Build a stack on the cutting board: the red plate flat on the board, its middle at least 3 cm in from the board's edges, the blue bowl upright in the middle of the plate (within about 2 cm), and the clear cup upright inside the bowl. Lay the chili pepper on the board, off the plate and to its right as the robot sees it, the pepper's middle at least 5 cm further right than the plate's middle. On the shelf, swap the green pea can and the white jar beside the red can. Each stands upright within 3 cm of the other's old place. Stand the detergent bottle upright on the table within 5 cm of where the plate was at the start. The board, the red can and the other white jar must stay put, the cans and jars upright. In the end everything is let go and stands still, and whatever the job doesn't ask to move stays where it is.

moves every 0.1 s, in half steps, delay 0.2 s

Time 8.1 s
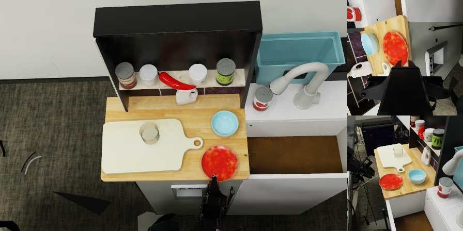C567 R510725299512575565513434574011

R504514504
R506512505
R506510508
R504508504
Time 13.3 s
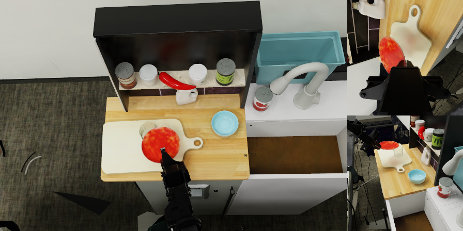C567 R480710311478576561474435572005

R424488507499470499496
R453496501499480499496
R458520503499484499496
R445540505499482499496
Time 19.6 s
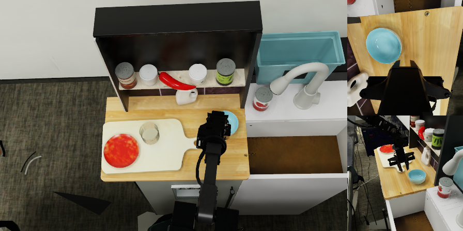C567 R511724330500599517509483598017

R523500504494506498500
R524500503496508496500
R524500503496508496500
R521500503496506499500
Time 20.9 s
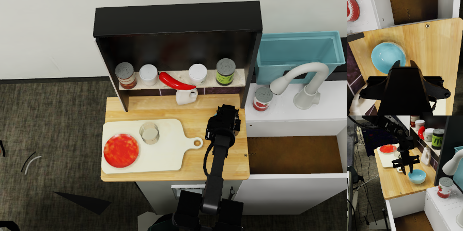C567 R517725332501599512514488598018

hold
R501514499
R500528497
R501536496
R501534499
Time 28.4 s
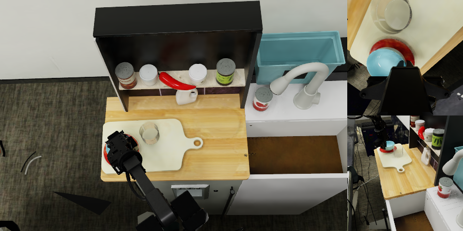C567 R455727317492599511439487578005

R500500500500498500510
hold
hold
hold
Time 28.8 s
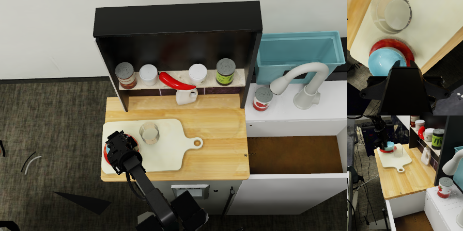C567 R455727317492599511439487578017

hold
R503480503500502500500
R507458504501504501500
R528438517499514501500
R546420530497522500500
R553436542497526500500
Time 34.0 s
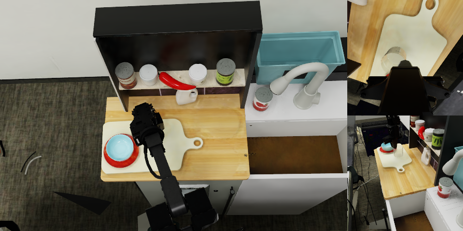C567 R471719328499600503460496592000

R500500500501500499520
R500500500501500499520
R500498500501498501513
hold
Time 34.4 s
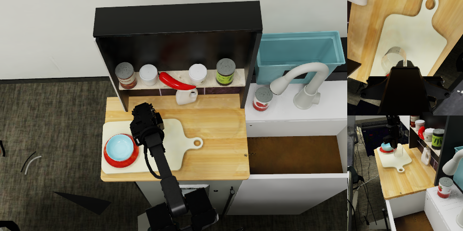C567 R471719328499600504460496592012

hold
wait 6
R497524495497500497500
R495542490494498498500
R495532493
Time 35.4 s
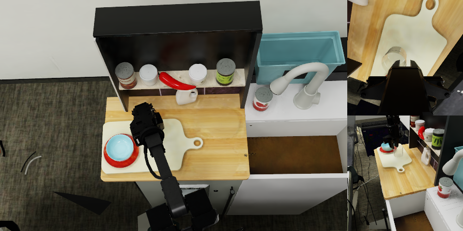C567 R471719329498600504460495592019

R499530492494498498500
R498526496
R498518496499500499480
R498512496499500499480
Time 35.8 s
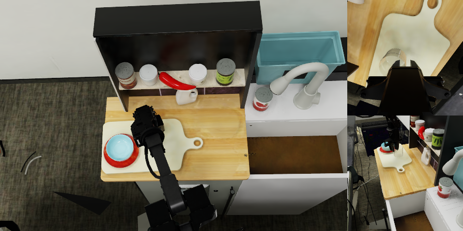C567 R471723328498600504460496592019

R499506499499500499494
R500506497499500499495
R497506497499498499495
R497506497499498499495
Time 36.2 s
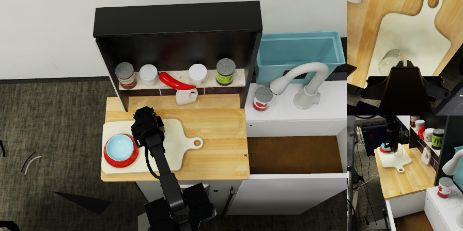C567 R471724328499600503460497591006

R497488503501500499495
R498470509504500501495
R498464509
R498462506
R498472506
R500486503
R499492501
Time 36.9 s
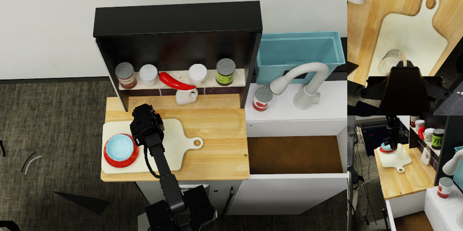C567 R471721328499600503460497591006

R499492501
R499492501
R500494500
R499494501
R499494501
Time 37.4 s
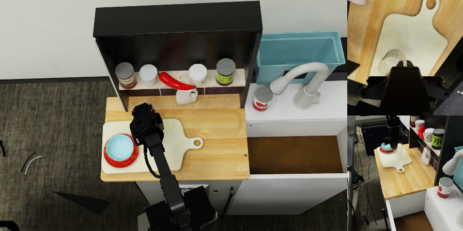C567 R471720328499600503460497591006

R500498500
hold
hold
hold
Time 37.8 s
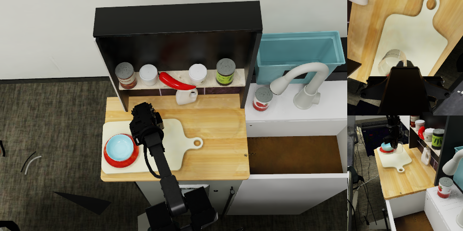C567 R471719329499600503460496591006

hold
R499484499
R499468499
R481444494503494500495
R467428486503486500495
R445448478503478503495
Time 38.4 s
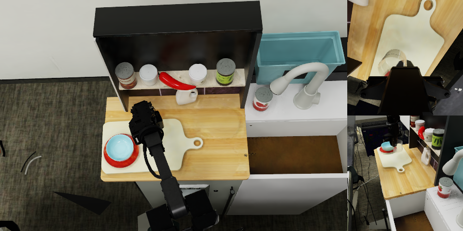C567 R471715328499600502459498591006

R435472471501474501495
R437486468499474499495
R449518473500480500495
R465544482500486500495
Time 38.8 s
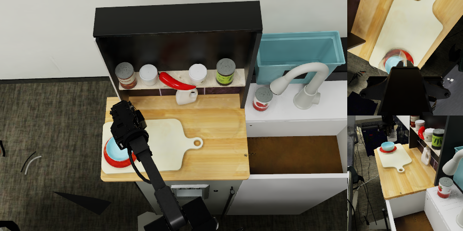C567 R461706323499600503448497585005

R474548487500488500495
R484542488497492497495
R491538492
R496536496
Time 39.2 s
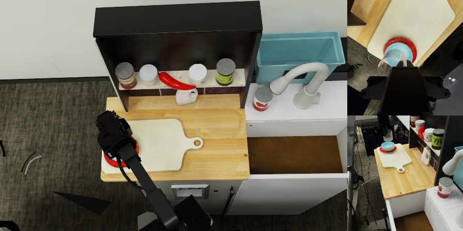C567 R454711320497600505440495580005

R500532497
R500528497
R501526499
R500522497
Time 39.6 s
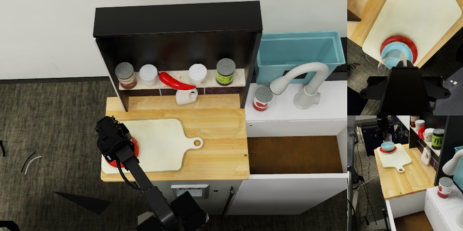C567 R453716320497600504439495579005

R500522497
R500522500499498499495
R503522500
R501516499
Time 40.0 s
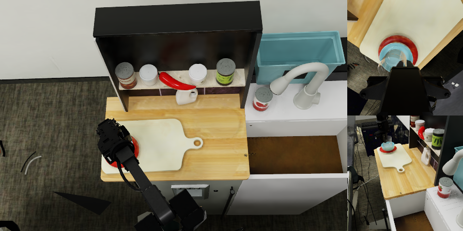C567 R453719319497600504438495578005

R503510500
R503508500
R500506500
R500508500
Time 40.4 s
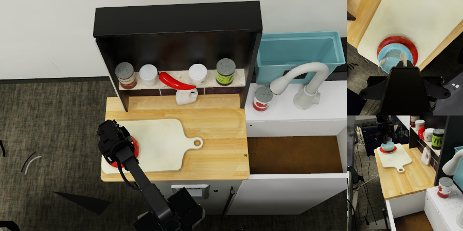C567 R453720319497600504438495578005

R501508501
R503506500
R501504499
hold
hold
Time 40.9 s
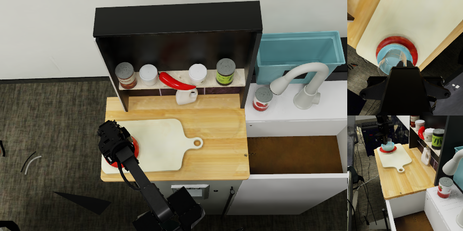C567 R453721319497600503438496578005

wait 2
R500500500500498500514
R500500500500500500512
R500500500500500500508
hold
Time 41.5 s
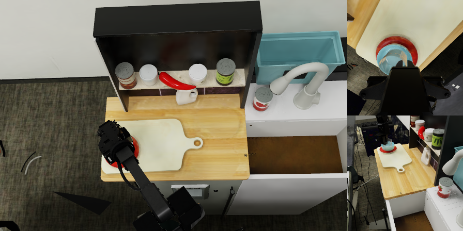C567 R453721319498600503438496578012

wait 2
R499478501
R499458504501502501500
R506432508503508503500
R512404516506514505500
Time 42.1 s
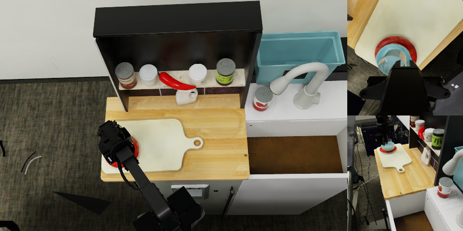C567 R453721319499600502438498578016

R527410527510526506500
R538424536512538508500
R546446541509540505506
R546460541510540504506
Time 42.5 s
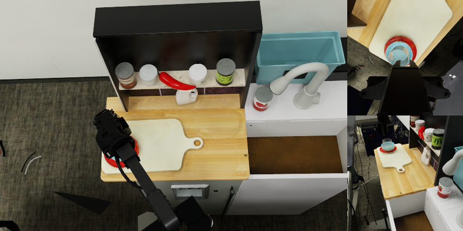C567 R455706321497600506446494584016

R545472540510540504505
R546480541510540504500
R545482543510540504500
R545486543510540501500
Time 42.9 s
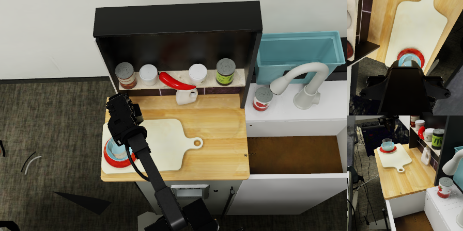C567 R462700329496599513471487595023

R546486541510538501506
R546488541508538499506
R549486544508540499505
R549488541508540499500
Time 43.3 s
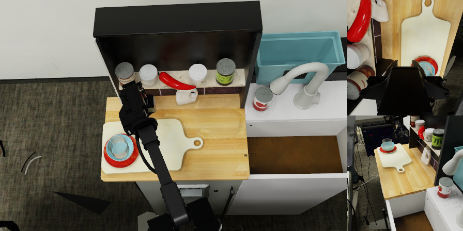C567 R470697337500598520498480598027

R549490538510538498500
R543492536507532498500
R533490526504524498500
R530494521504520498506
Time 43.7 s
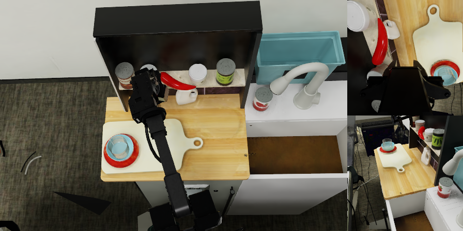C567 R478694345507596526523473594031

R527494518504518498506
R524494516503518497500
R522496511501514499500
R519496512501512499500
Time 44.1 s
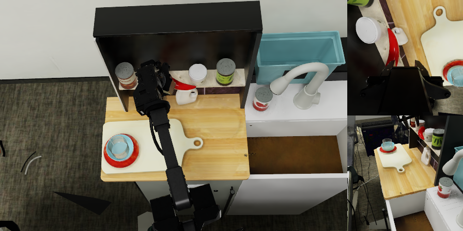C567 R482693350511595528534469589036

R519496509501512499500
R517494507500510500500
R519496509500512500500
R519496509501512499500
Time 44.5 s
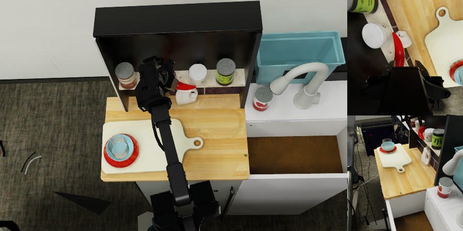C567 R484693352514595529539468586036

R513498503501506499500
R507496501
R507496501
R510498501
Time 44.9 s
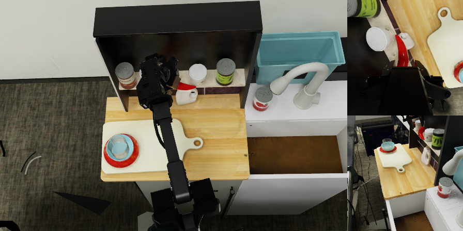C567 R486693353515594529543467584036

R508498499
R507498501
R504498501
hold
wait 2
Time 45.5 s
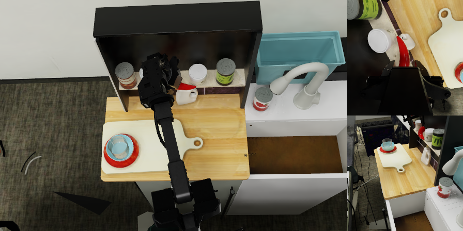C567 R486692353516594529543467584036

R503516500497502500500
R506534502
R507540507
R506542505
R504536504
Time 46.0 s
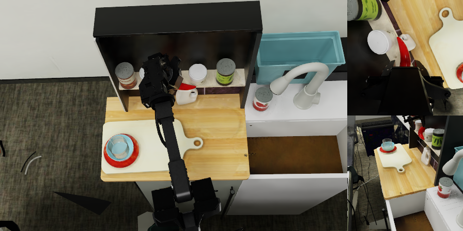C567 R487694354516594529544467583036

R504526504
R503514503499502499464
R501508501499502499464
R499504501500498500477
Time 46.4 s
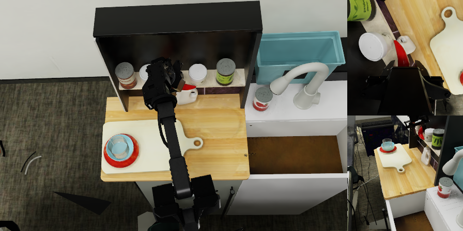C567 R488700355516595529545467583030

R499504501500498500478
R500506500499500501479
R500504500500500500479
R496484502
R495464503503500503490
R497452500
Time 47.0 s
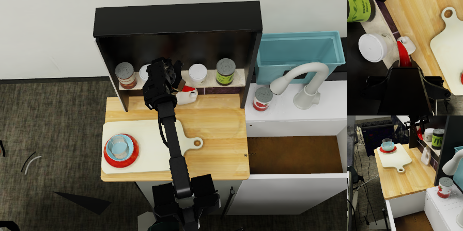C567 R488700355516595528545467583021

R496440502
R496450502
R496462502
R496478499
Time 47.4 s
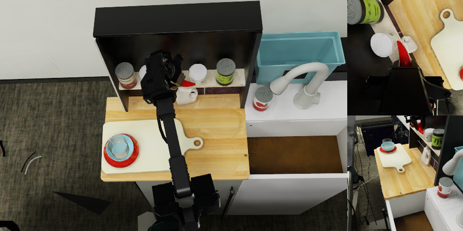C567 R488692355517594528547467582021

R496490499
R497496497
R496496499
R496494499
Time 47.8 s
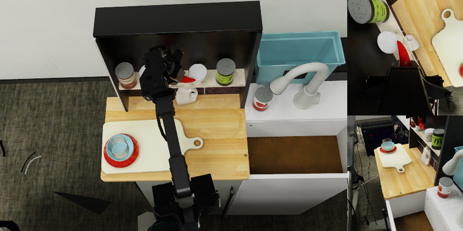C567 R488689355517594529547466582021

R497496497
hold
hold
hold
R495498482499496501490
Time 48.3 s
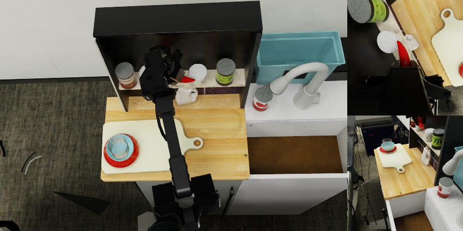C567 R488689355517594529547467582021

R492498464499494501490
R484514451501486501490
R477532448503476500490
R476534452501478499490
R471540461500476500490
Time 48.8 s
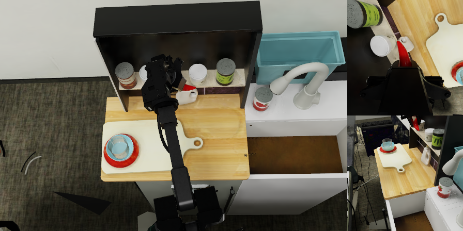C567 R488691349514595529542467585021

R470552468501470501490
R473552470500472500490
R474552472500474500490
R472558475501472501490
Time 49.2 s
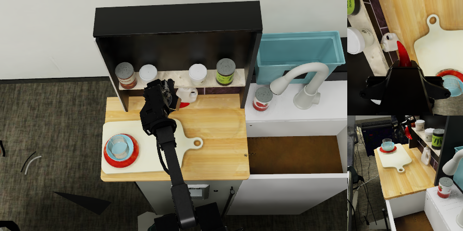C567 R484700341509595531526467591021

R474556475499474501490
R476558476497474500490
R477562477499476499490
R477560477499478499490
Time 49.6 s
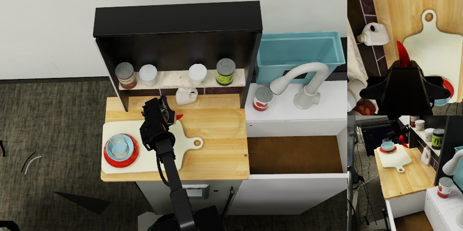C567 R480711337503594533509467594021

R482544484499484499490
R487538488499488499490
R488536489499490499490
R491534489499490499490
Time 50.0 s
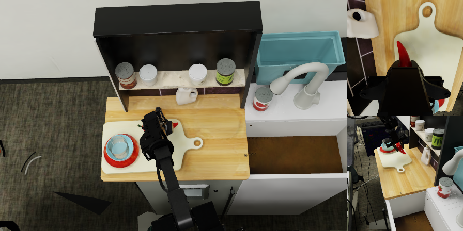C567 R477720334499594534498466594021

R492530491499490499490
R494524492499492499490
R494520495499494499490
R494520495
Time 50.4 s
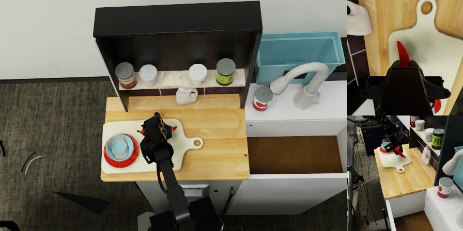C567 R476725333497594534494466594021

R494520495
R494522495
R496518496
R497512495
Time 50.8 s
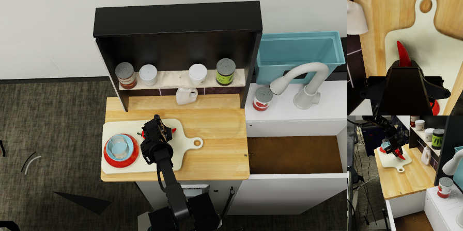C567 R476728333497594533493467594021

R496506496
R497506497
R497506497
R496506496
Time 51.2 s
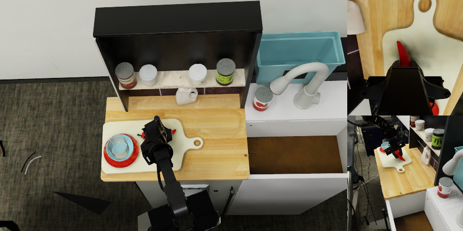C567 R475729333497594533492467594021

R497504497
hold
hold
hold
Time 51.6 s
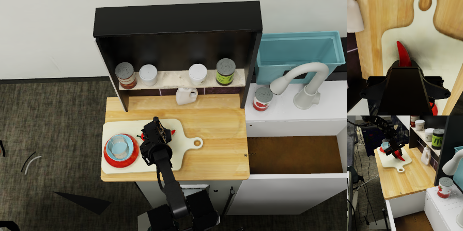C567 R475730332497594533490467594021

R500500500500500500514
R500500500500500500514
R500500500500500500510
hold
hold
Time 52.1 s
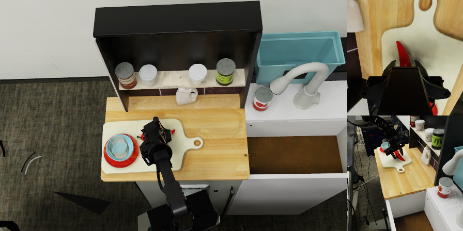C567 R475730332497594533490467594033

hold
R501484496
R505466491
R516440491508490497500
R528418493518480492500
R540422500523478489500
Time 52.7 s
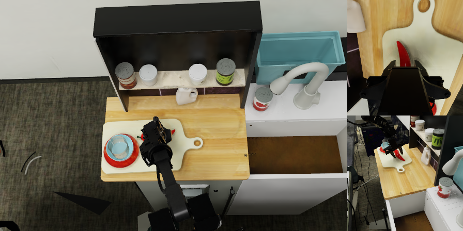C567 R475728332497595533490467594033

R546436506525478487500
R549448511525480484506
R549450514526478483506
R548454513524478482505
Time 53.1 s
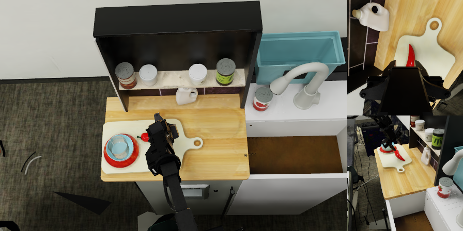C567 R481714331498589546467456584034

R549460514524484479500
R548462513523484477500
R546464511521482476500
R548462513523484475505
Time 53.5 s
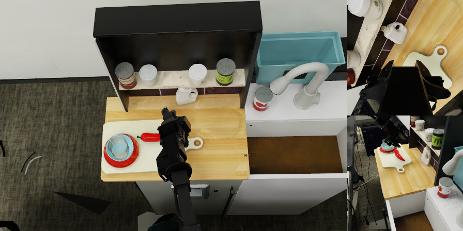C567 R489706334501580561447449568040

R549462511521484473505
R547464510520484472505
R547466510520488472500
R547464510518488471500
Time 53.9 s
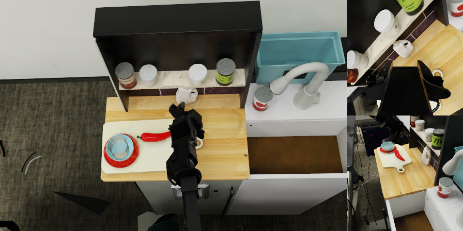C567 R496699337505569573428452550045

R546466509518488471500
R546464511518490471500
R546466511517490469500
R546466514518490468506
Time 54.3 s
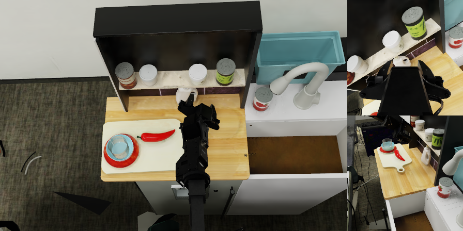C567 R503692340509557582413464534047

R546468517516490466506
R545474521515488468505
R544482523514488469500
R533492514507494483500
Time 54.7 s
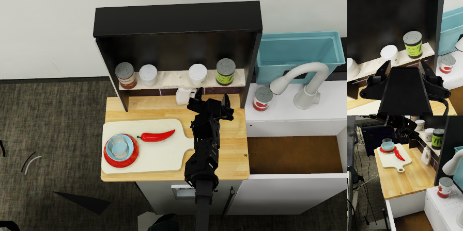C567 R510687343511544589404482521053

R528498514505496491500
R522500520505492488500
R524506518504494490500
R522504514504496493500
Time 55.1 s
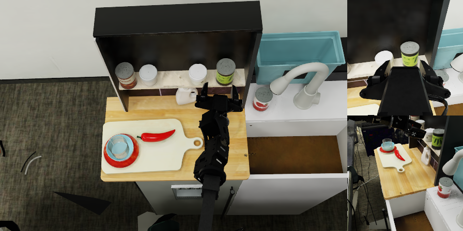C567 R514686347509537593401496511054

R519502512504496493500
R516504512502496494500
R515506510500498497500
R513506512501498499500
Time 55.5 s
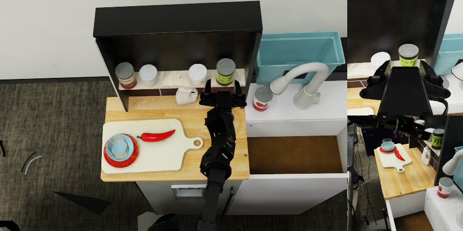C567 R515688350505534594400499506054

R512502508
R513500503
R513494501
R511494499
